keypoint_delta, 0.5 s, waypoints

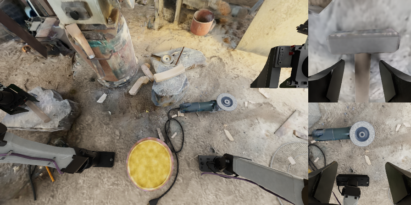R 360 292 170, 1 88 47, 100 0 -2, 87. L -678 518 184, -33 92 23, 57 0 82, 62. Camera 612, -2 94 35, 100 2 0

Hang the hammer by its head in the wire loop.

R500500500 L499499500476500465525500534
